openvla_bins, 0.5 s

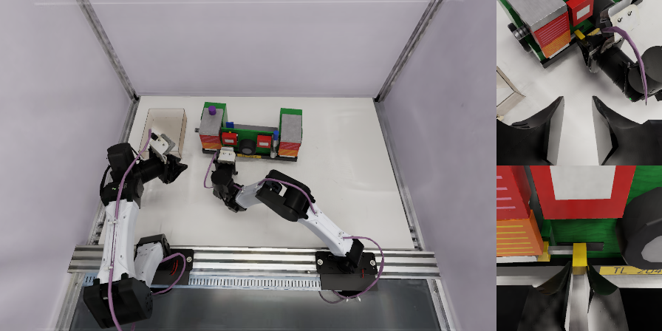R -71 -46 1063, 12 -86 49, 99 10 -7, 14. L -213 -9 858, 67 -41 63, 71 61 -35, 32. Camera 956, -1 -50 -87

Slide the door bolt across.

126 128 129 127 128 128 0 128 128 128 128 128 128 93
